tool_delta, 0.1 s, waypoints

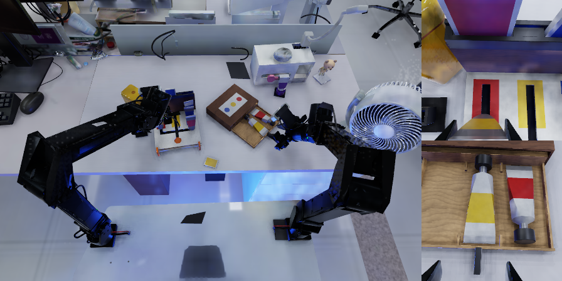R 243 770 460, -50 72 48, 69 0 73, 49. L -184 731 496, -10 79 60, 98 -1 18, 36. Camera 832, 1 88 48, 100 -1 0

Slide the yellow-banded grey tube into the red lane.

R500500500500500500501 L522501514501501501489
